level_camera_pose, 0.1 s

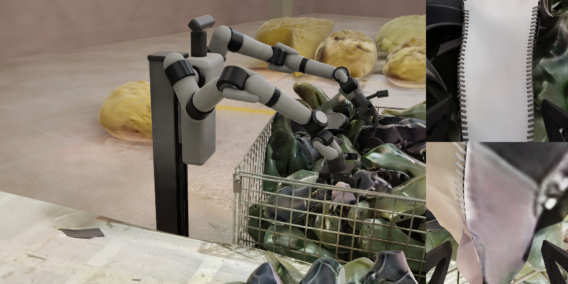R 416 697 1427, 29 96 -4, 73 -25 -64, 89. L 635 602 1836, 49 70 -52, -38 -37 -85, 89. Base. Camera 881, 0 34 94, 100 0 0
R604674607529596496573475436089 L659651709549570448462463415089 B500500500

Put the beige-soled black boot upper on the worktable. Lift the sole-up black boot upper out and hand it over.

R604675606529596496573475436089 L659651708549570448462463415089
